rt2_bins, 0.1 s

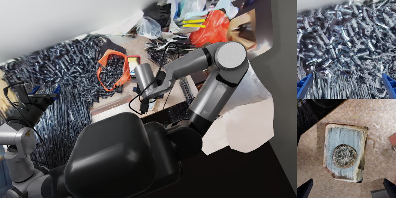R 235 -165 136, 0 0 -100, 56 83 0, 101. L 436 310 232, 77 -24 -59, -29 -96 0, 102. Camera 102 -119 875, 15 -5 -99, -35 -94 -1

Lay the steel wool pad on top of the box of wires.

1 128 128 128 128 128 128 1 128 128 128 128 128 128 0
